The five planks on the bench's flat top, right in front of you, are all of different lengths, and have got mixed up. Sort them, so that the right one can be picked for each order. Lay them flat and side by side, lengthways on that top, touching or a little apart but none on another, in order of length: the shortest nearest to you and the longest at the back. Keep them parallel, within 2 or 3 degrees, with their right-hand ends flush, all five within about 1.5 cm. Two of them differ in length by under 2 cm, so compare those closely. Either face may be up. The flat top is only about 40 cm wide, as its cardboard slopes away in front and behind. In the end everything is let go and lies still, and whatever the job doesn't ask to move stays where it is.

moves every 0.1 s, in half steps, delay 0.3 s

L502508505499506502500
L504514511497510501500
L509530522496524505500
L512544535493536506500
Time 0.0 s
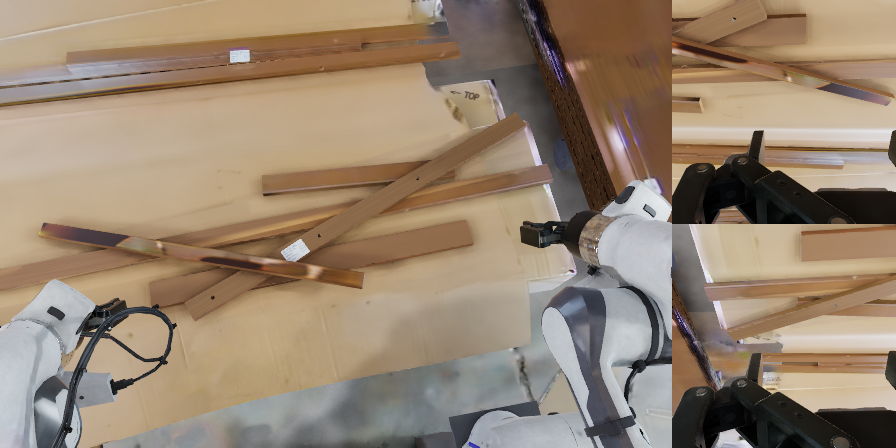C569 R595714335493586550401501485088e602673183 L401719299492589545402500482089e440673154

L515556547492546507495
L517564554490550506495
L516566556489552508493
L516566556489552510500
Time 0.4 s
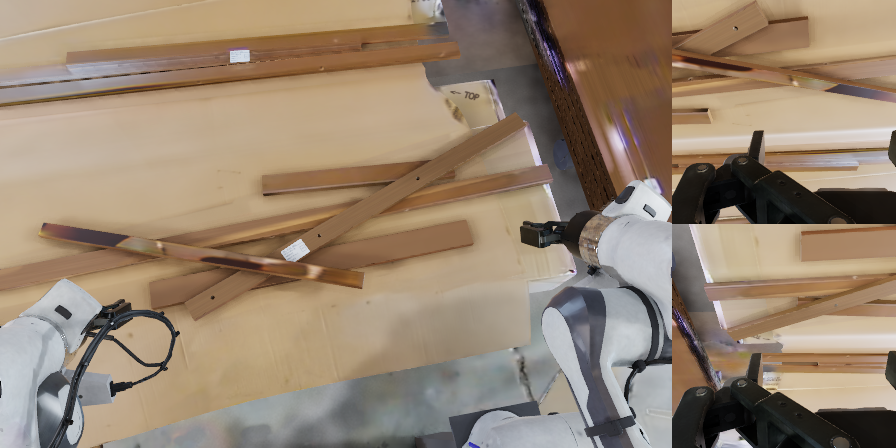C569 R595714335493586550401501485088e602673183 L403723300495590543400498493089e437671156

L513564557489552510495
L513562557488552512500
L510558558488552512495
L510558560488552512500
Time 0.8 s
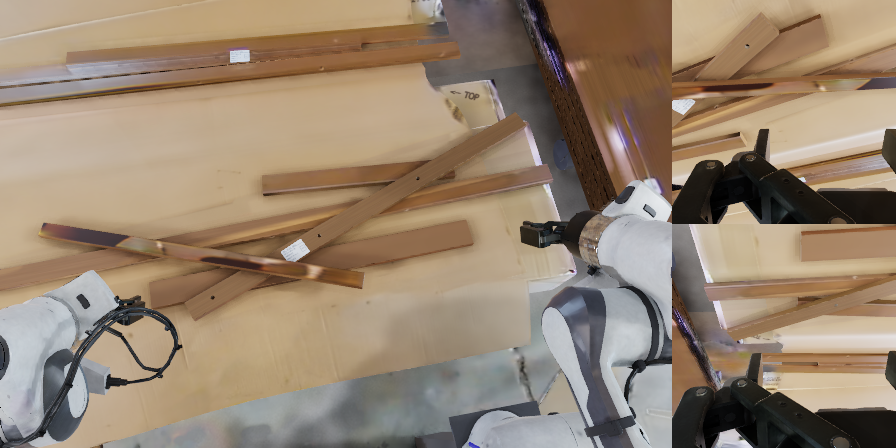C569 R595714335493586550401501485088e602673183 L407735308504592539403495522081e427663165

L507558561490552513500
L506558562490554513500
L506560562490554513495
L506560562488552512495
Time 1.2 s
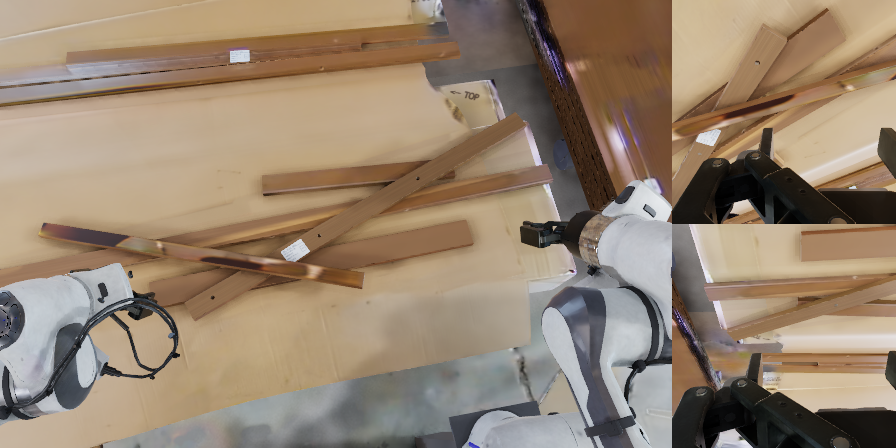C569 R595714335493586550401501485088e602673183 L410744314510594532412494547076e419656178

L508560563488552512493
L510560564489552510500
L514560564489552508500
L514562564491552509500
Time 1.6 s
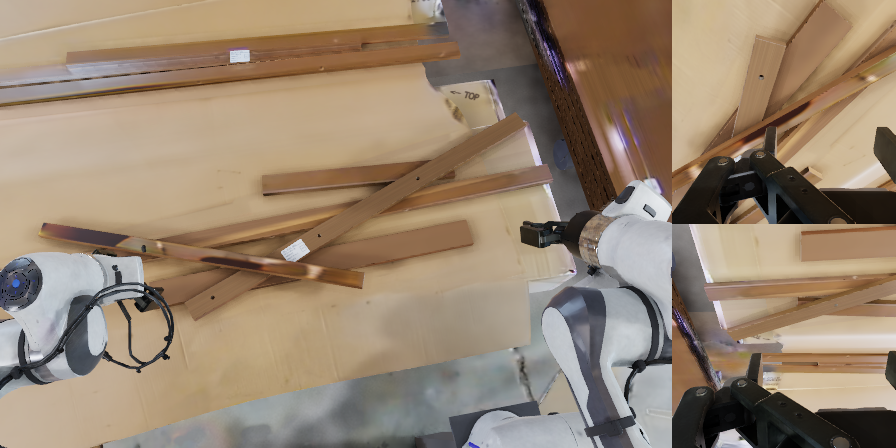C569 R595714335493586550401501485088e602673183 L411754320512596523428492569072e415651193

L511562565490550511500
L511562565490550511500
L511562565490550511493
L511564565490552511493
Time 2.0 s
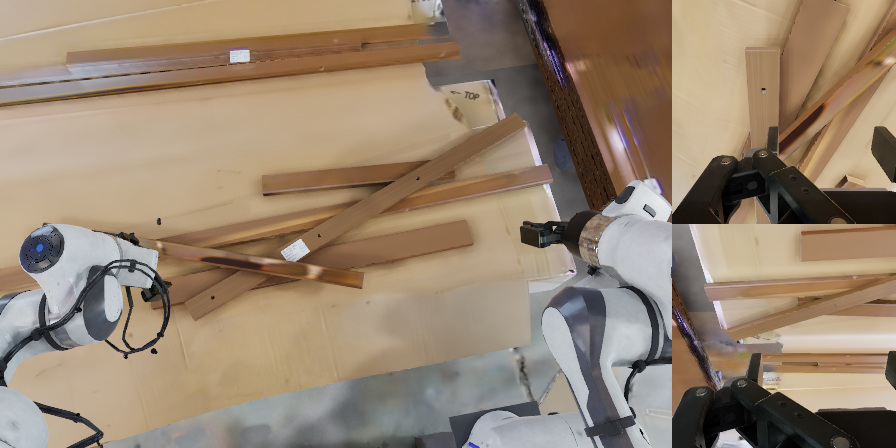C569 R595714335493586550401501485088e602673183 L414762326514598516447494584069e415648208

L510566564489552510491
L510566564488552512500
L509568562488552512500
L510570560486552511500
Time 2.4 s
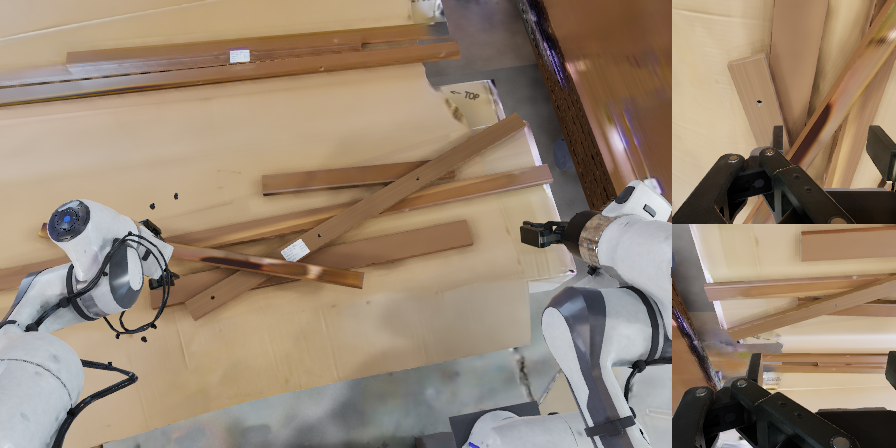C569 R595714335493586550401501485088e602673183 L416772333513599508471496596063e422648225

L510570553487550509500
L511568547487548509500
L506548534490534506500
L503544526493522501500
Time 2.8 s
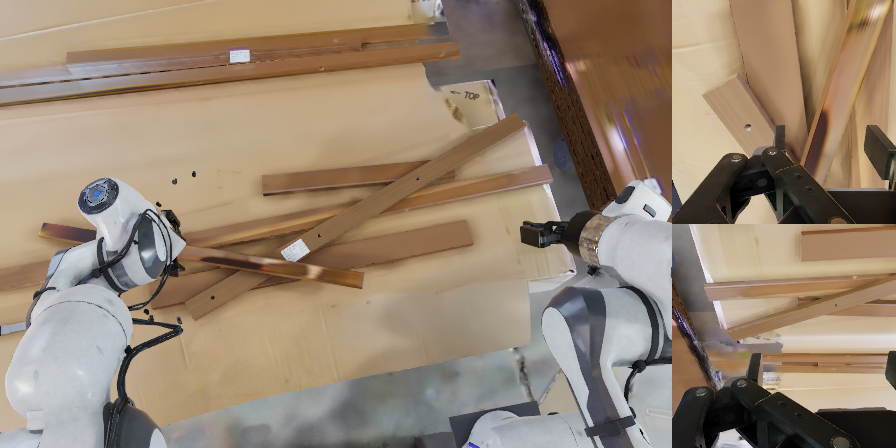C569 R595714335493586550401501485088e602673183 L418782341509600501497500600060e432651242

L503536521496512498500
L503532517497508496500
L501528516497506496500
L502520514
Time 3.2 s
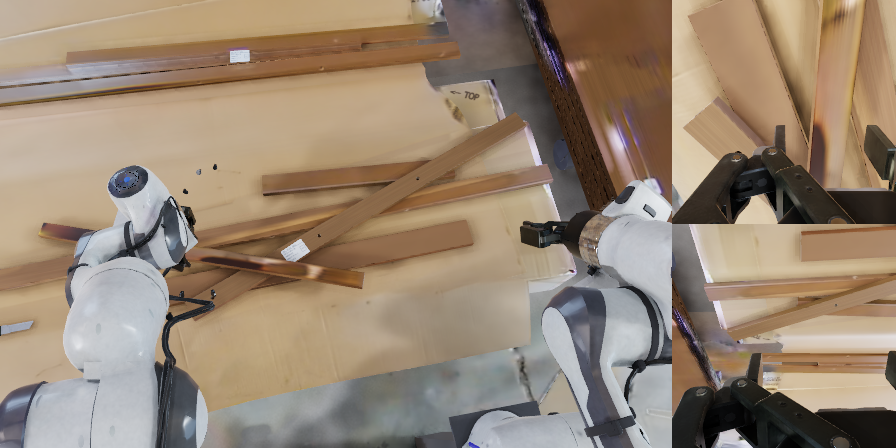C569 R595714335493586550401501485088e602673183 L419791345503600495515505599060e440657253

L502518514
L502518514
L503518512
L502520514
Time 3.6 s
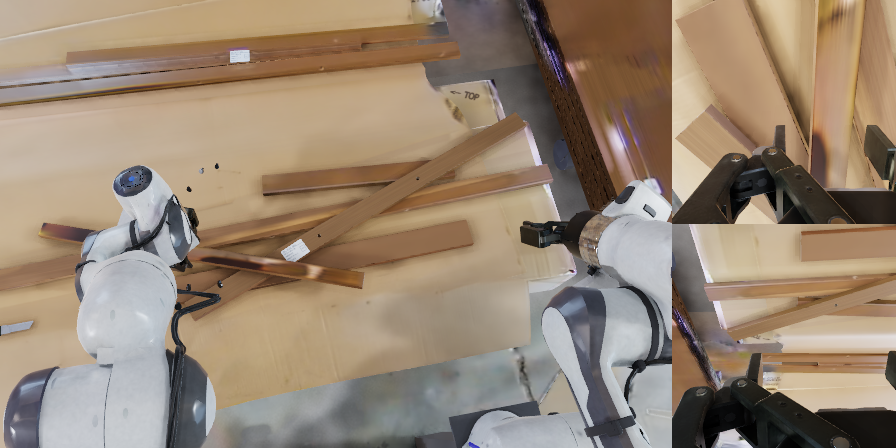C569 R595714335493586550401501485088e602673183 L419795346503600493517506598060e441659257

L500522513
L500518513
L500512513
L500506513
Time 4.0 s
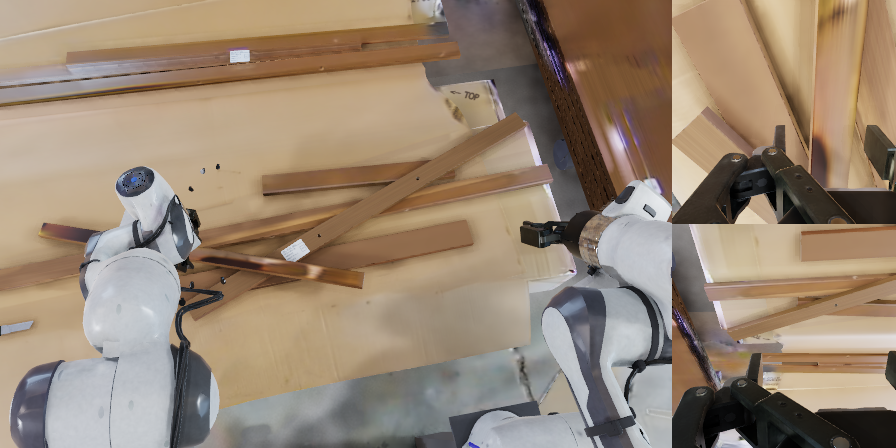C569 R595714335493586550401501485088e602673183 L420798346504600493517507598060e441660258

L500502513
L500502513
L500502509
L499502506
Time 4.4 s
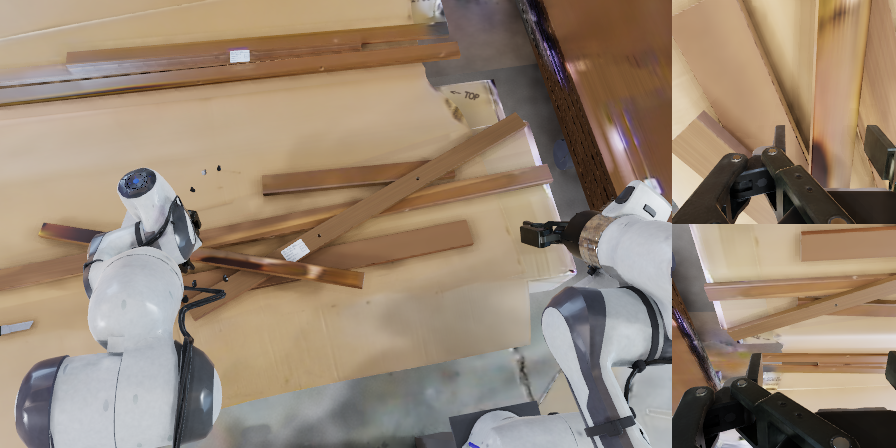C569 R595714335493586550401501485088e602673183 L420799346504600492517507598060e442661260

hold
hold
hold
hold
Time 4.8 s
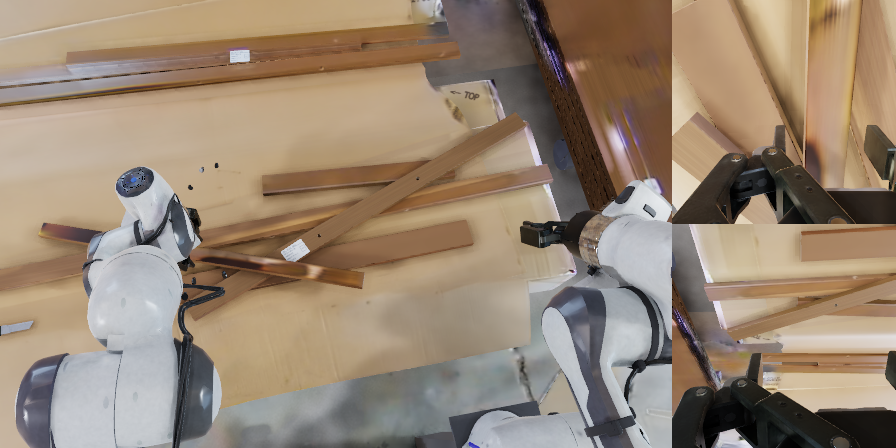C569 R595714335493586550401501485088e602673183 L420799347505600493517506598060e442662260

hold
L499510506
L498520514
L498528514
L498534510
L497534505
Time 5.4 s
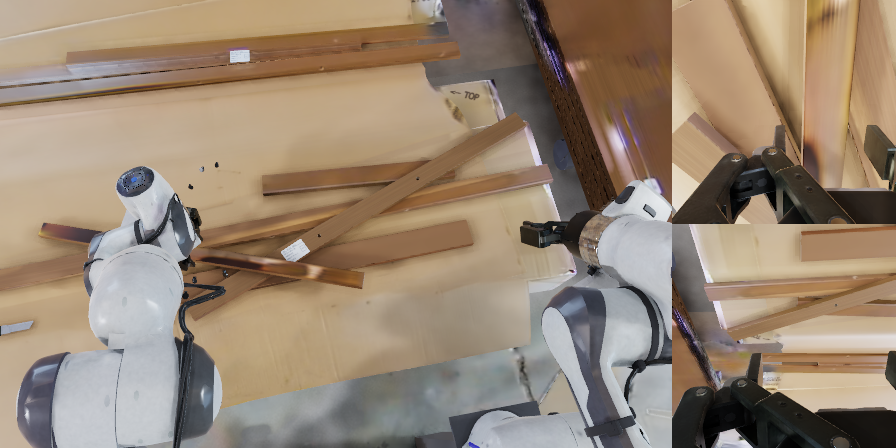C569 R595714335493586550401501485088e602673183 L420800348505600494517505598060e442662261

L498532504
L499520497
L499508493
L499498493
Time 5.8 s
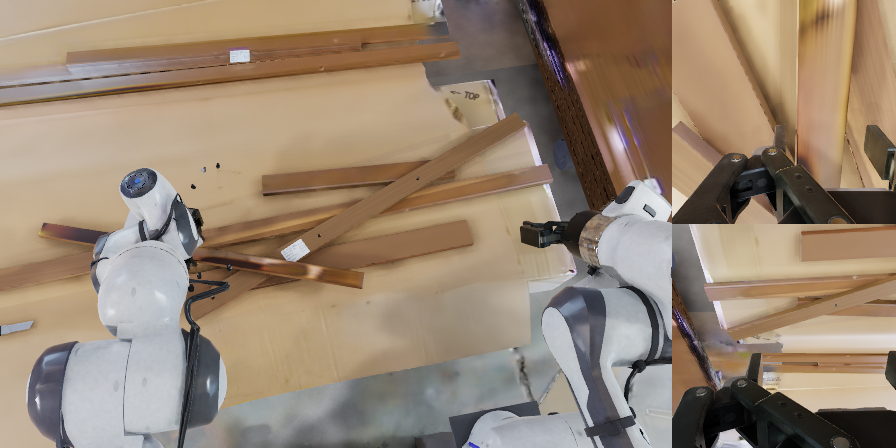C569 R595714335493586550401501485088e602673183 L420805349505600493517506598060e442665264

L500494496
L501494494
L501494494
L501494494
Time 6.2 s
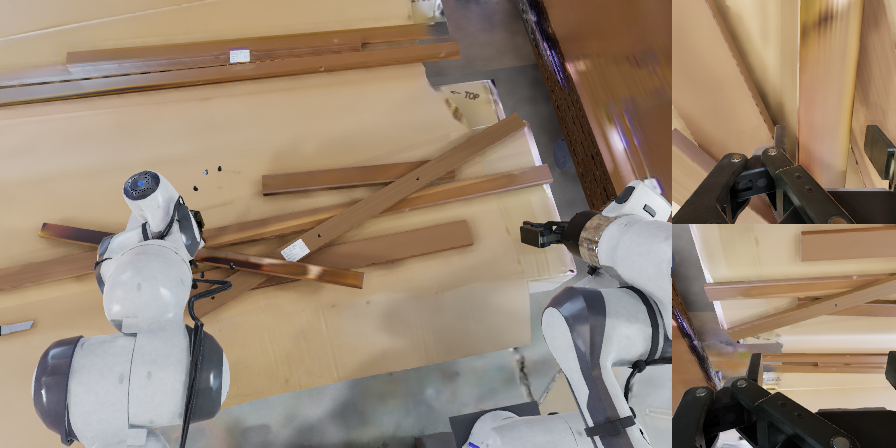C569 R595714335493586550401501485088e602673183 L419806349504600493517506598060e443666265

L501494494
L501494494
L501494494
L501494494
L501494494
L501494494502500501460
L501496494502500501460
L500498496500500500460
L502498496500500500460
L502500501500500500464
L502500501500500500464
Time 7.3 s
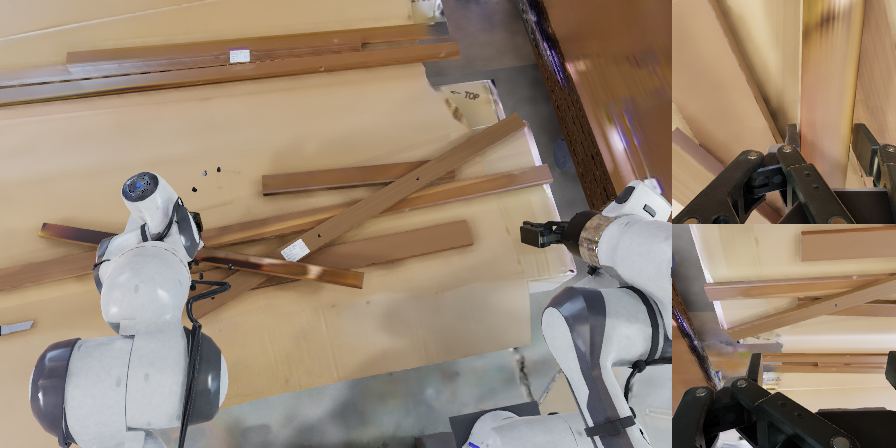C569 R595714335493586550401501485088e602673183 L419806348505600494517505598036e442665265

L502500501500500500464
hold
hold
hold
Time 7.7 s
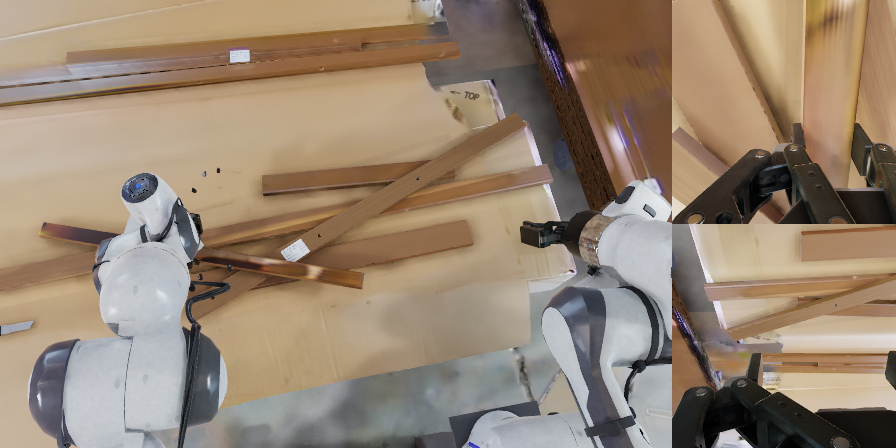C569 R595714335493586550401501485088e602673183 L419806348505600494517505598036e442664264

hold
L501484498
L501468498
L498436495
L494406493
L467406495499494502490
L440418501499488502490
L445446499499490502490
L430474503499488502490
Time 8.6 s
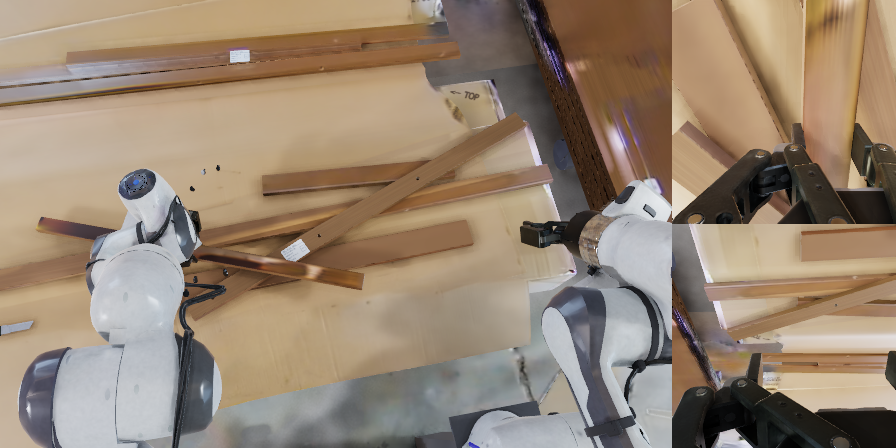C569 R595714335493586550401501485088e602673183 L419798348504600495519504598036e440662261

L421490507496488503490
L407494514496488503490
L395496521498488504490
L389496530497490505490
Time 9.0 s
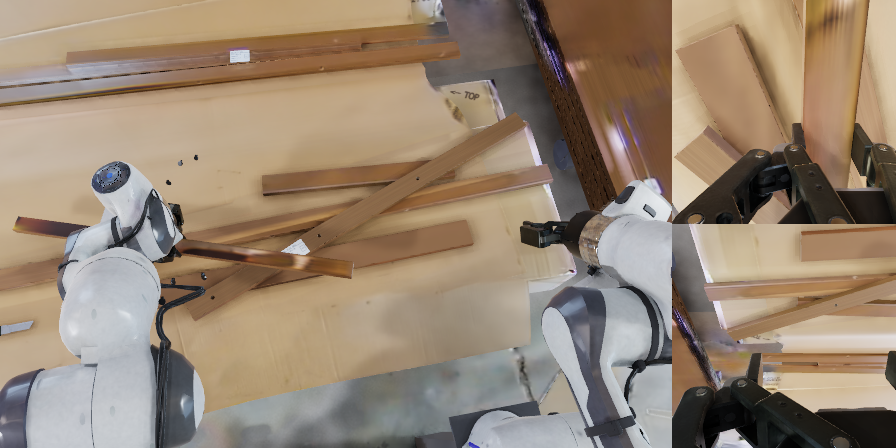C569 R595714335493586550401501485088e602673183 L410792348505600496513503599036e436659257

L389498534497490505490
L392500538497490505490
L392502538498490504490
L394504538498490504490
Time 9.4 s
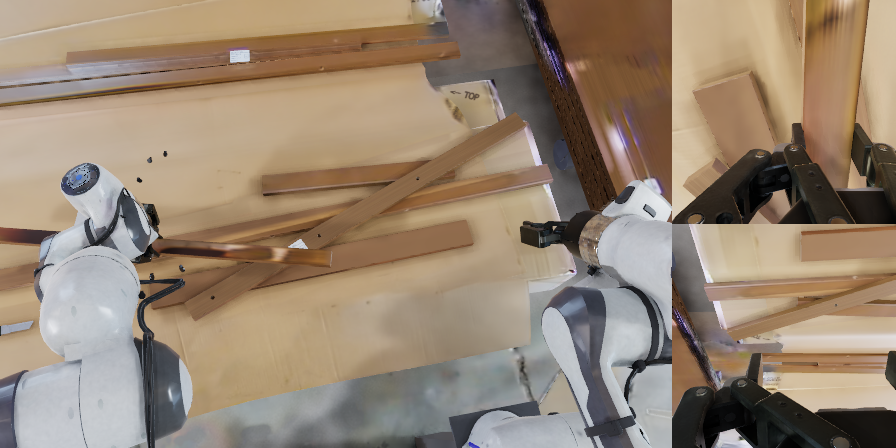C569 R595714335493586550401501485088e602673183 L398791348504600497507502600036e433660258

L394504538499488502490
L395504539499488502490
L397504540500490500490
L399504541500490500490
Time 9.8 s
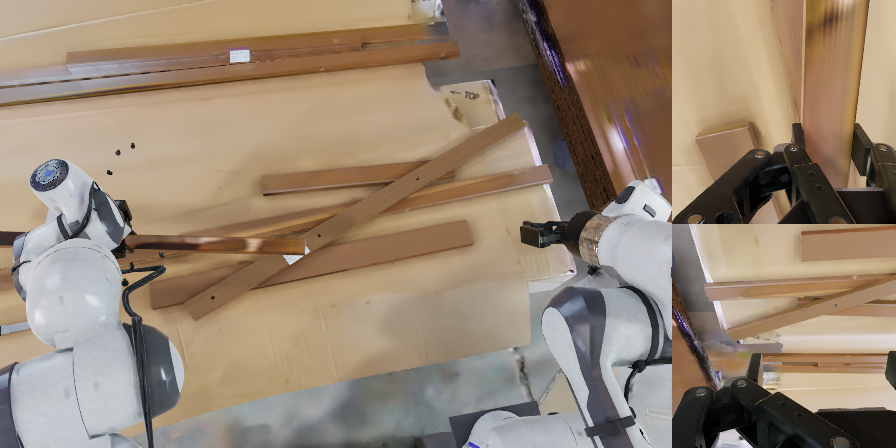C569 R595714335493586550401501485088e602673183 L381791351502600498501502600036e429663263

L398504543500490500490
L398506543498490499490
L398506543498490499490
L398508543500490500490
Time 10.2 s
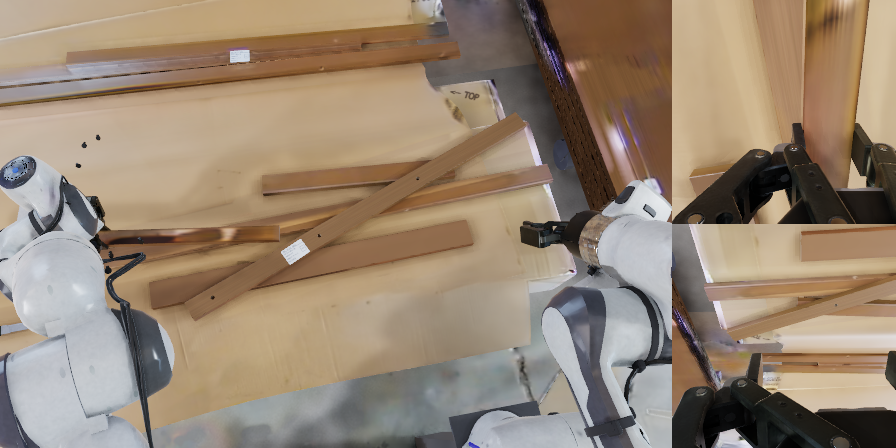C569 R595714335493586550401501485088e602673183 L366790353501600499495501600036e424667268

L398508543500490500490
L401518542500490500490
L409526539500490500490
L428530537500492500490
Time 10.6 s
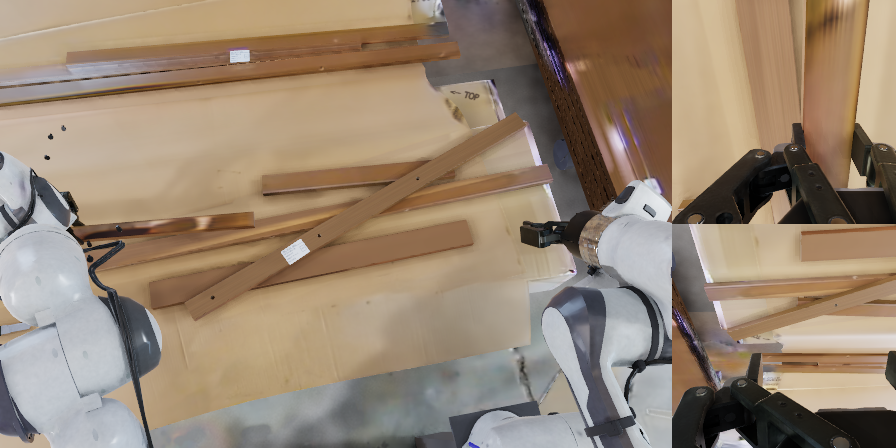C569 R595714335493586550401501485088e602673183 L351790356500600500489500599036e419672272

L452542532
L473546529
L485548526
L489542524
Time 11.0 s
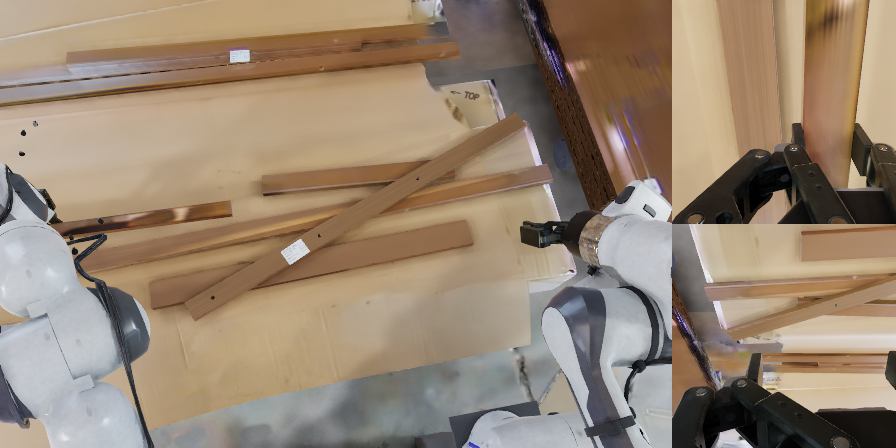C569 R595714335493586550401501485088e602673183 L339793358498600500483500599036e413678276

L489532524
L487526523
L488524521
L488524521
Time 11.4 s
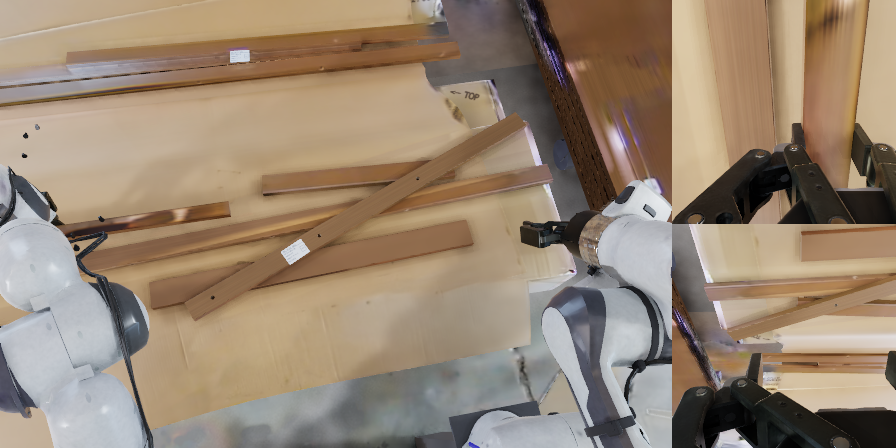C569 R595714335493586550401501485088e602673183 L339799359499600499483501599036e412681278

L489526519
L487528518
L487524518
L487520518
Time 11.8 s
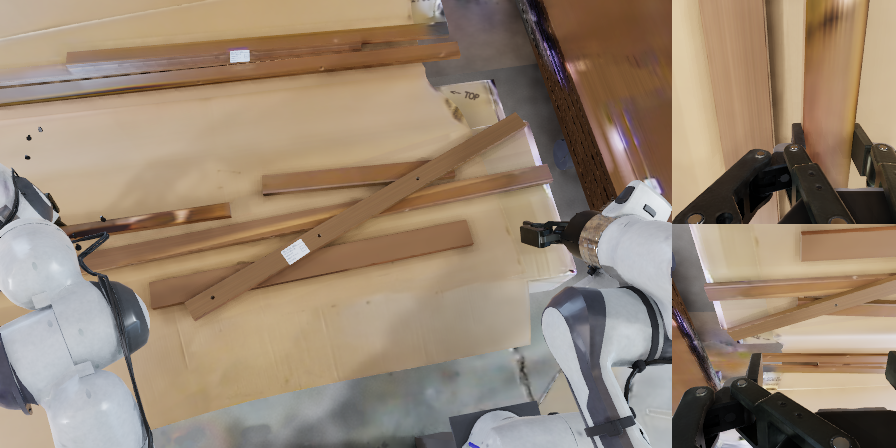C569 R595714335493586550401501485088e602673183 L339801359499600499483501599036e411683279

L488514521
L488510521
L490508517
L492506512
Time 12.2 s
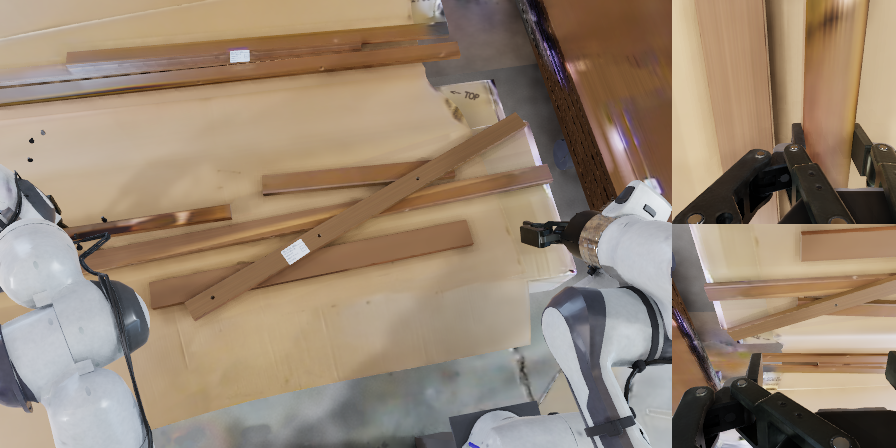C569 R595714335493586550401501485088e602673183 L339803359500600499483501599036e411684280

L497504505
hold
L504498497
L504496495
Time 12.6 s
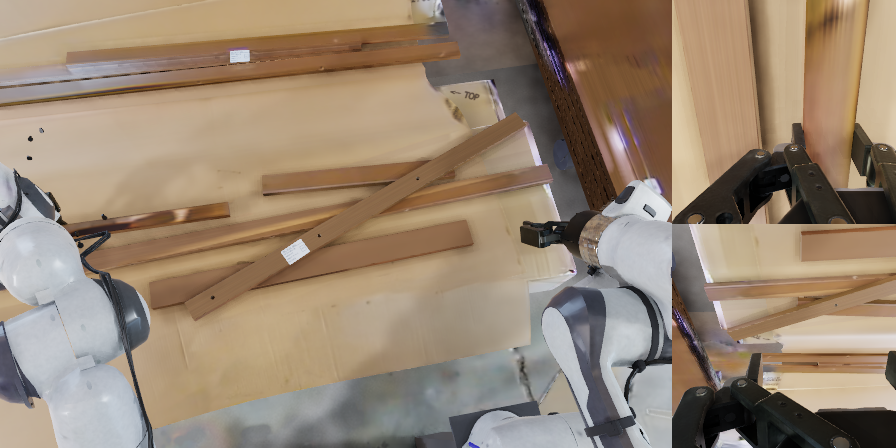C569 R595714335493586550401501485088e602673183 L337805362499600500484500599036e410686281

L503496495
L503496495
L503496495
L502496496
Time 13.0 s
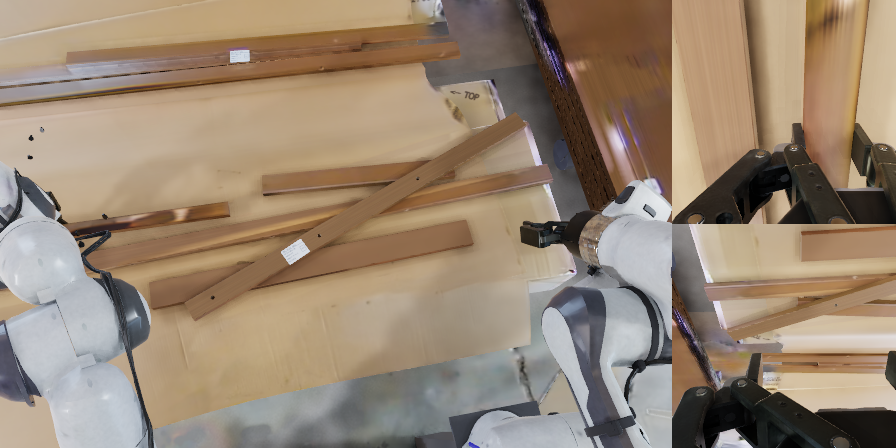C569 R595714335493586550401501485088e602673183 L337805362499600500484500599036e410687282

L502496496
L502496496
L502496496
L502496496
L502496496
L502496496
L502498496
L502500496
L502502496
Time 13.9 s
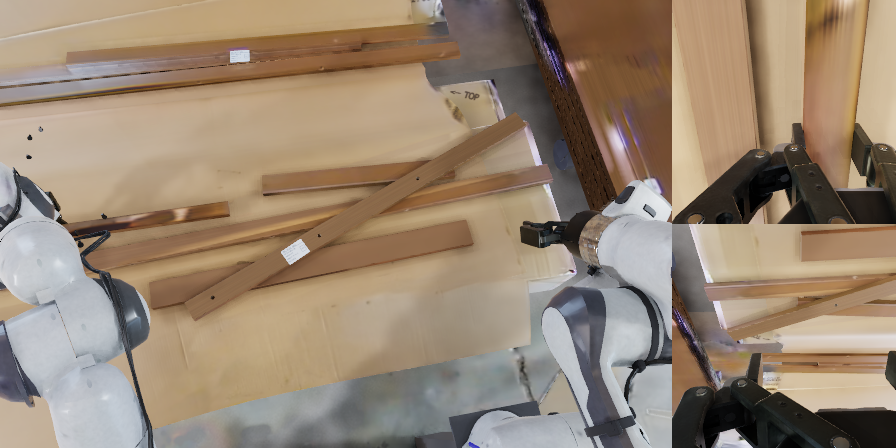C569 R595714335493586550401501485088e602673183 L337804362500600500484500599036e410687281

L502502496
hold
hold
hold
hold
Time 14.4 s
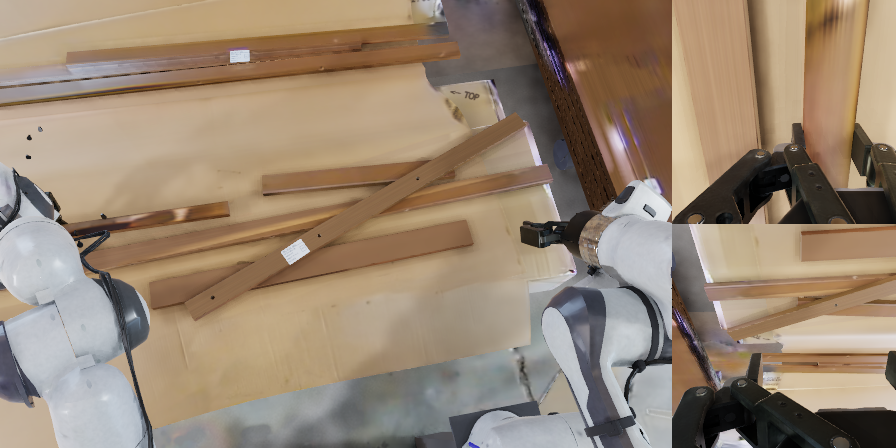C569 R595714335493586550401501485088e602673183 L337805361500600500483500599036e410687281

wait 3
L494512504
L489526508
L489536508
L489546508
L489552510
L488554512
L489540510
